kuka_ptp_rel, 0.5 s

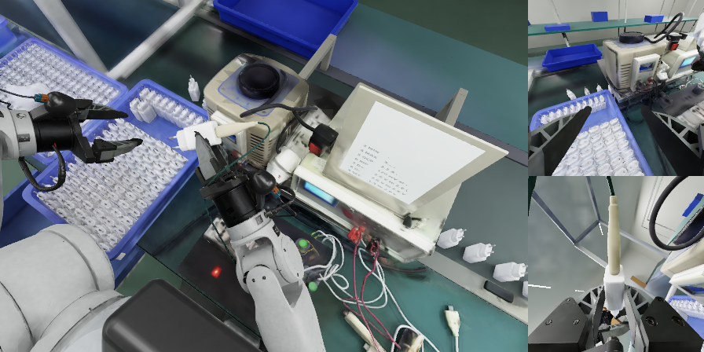R joints -92 -81 38 -120 65 7 5, 289 222 355, 43 82 38, 61 6 -79, 24. L joints 133 -64 -167 -128 -18 48 -80, 255 405 275, 75 -32 -58, -39 -92 0, 82. Camera 120 -14 763, 36 23 -91, 54 -84 0

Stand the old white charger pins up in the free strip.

R: GRIP(0.0)
L: PTP_REL {A1 0.76, A2 -1.94, A3 4.75, A4 0.02, A5 -6.88, A6 -1.98, A7 1.91}
